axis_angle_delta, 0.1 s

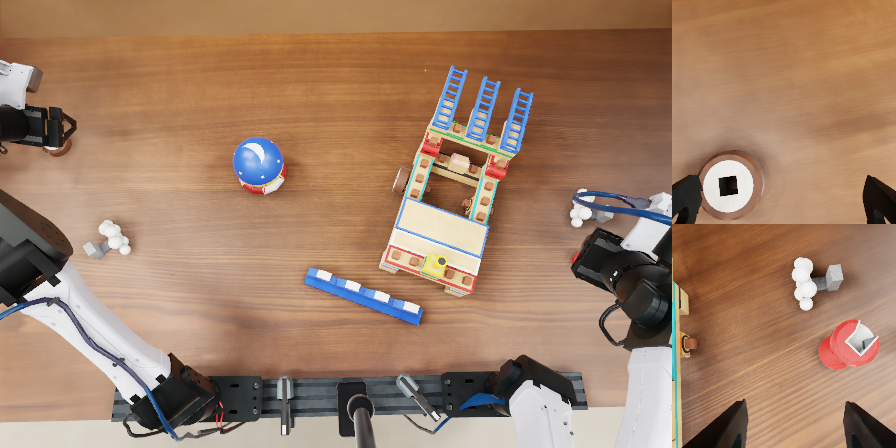R 202 -361 193, 51 -27 -82, -46 -89 1, 48. L 487 548 90, 53 -10 -84, -17 -98 1, 76. Camera 61 29 780, 30 -1 -95, -2 -100 0

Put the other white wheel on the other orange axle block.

right position: 0.0 0.0 0.0; rotation: 0.14 0.81 0.56 0.1; gripper: 4.8
left position: -1.3 2.1 -2.3; rotation: 0.01 0.44 0.90 4.4; gripper: 7.7
